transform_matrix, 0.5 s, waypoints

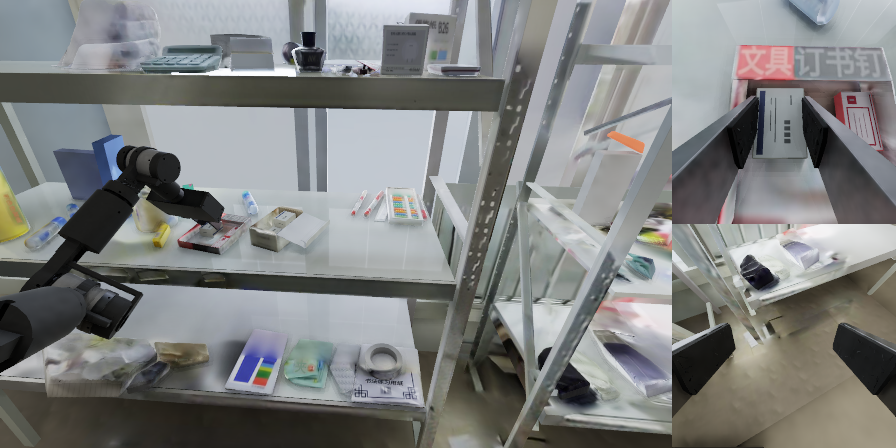R 628 -388 -221, 76 0 -65, -1 -100 -2, 86. L 647 727 30, 59 14 -79, 23 -97 0, 32. Base. Head 30 29. Camera 130 33 464, 77 43 -48, 49 -87 1
right matrix: 0.655 -0.013 0.756 0.628 -0.023 -1.000 0.004 -0.388 0.756 -0.020 -0.655 -0.221; gripper: 0.086
left matrix: 0.772 0.227 0.594 0.647 0.177 -0.974 0.142 0.727 0.611 -0.004 -0.792 0.030; gripper: 0.032
base: 0.000 0.000 0.000
head: 0.523 0.505

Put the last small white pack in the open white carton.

right matrix: 0.654 -0.012 0.756 0.628 -0.024 -1.000 0.005 -0.388 0.756 -0.022 -0.654 -0.221
left matrix: 0.757 0.218 0.616 0.646 0.170 -0.976 0.137 0.724 0.631 0.001 -0.776 0.054; gripper: 0.026
head: 0.520 0.504
